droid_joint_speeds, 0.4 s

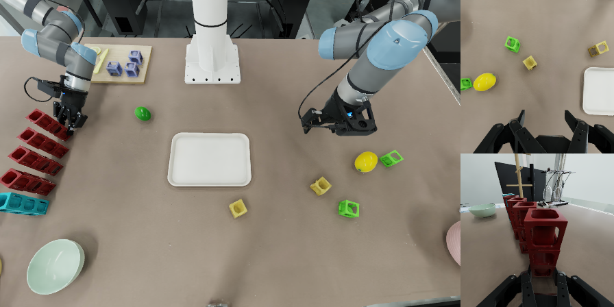R joints 9 -107 107 -73 47 123, 378 -583 20, 70 -42 -57, -51 -86 1, 45. L joints -51 -113 -107 -84 -123 -50, 503 335 181, 0 0 -100, -1 -100 0, 88. Camera 804 10 700, -41 7 -91, 5 100 5

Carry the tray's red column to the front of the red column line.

[0.00, -0.01, 0.00, 0.03, 0.00, -0.01, 0.30, 0.00, 0.00, 0.00, 0.00, 0.00, 0.00, 0.00]
